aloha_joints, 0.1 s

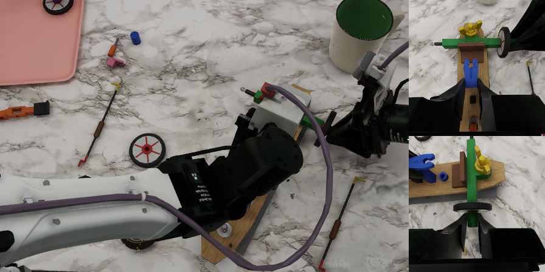R joints 2 88 36 -2 -52 -38, 299 -180 66, 35 79 -50, 87 -47 -14, 18. L joints -67 100 55 9 -32 -20, 261 -63 99, 77 -39 -50, -46 -89 -1, 19. Camera 1 -1 697, 41 6 -91, 4 -100 -5
[-1.163, 1.750, 0.956, 0.162, -0.558, -0.354, 0.22, 0.041, 1.528, 0.627, -0.042, -0.909, -0.672, 0.21]

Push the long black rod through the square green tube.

[-1.164, 1.750, 0.957, 0.163, -0.554, -0.362, 0.40, 0.038, 1.537, 0.639, -0.052, -0.921, -0.680, 0.05]
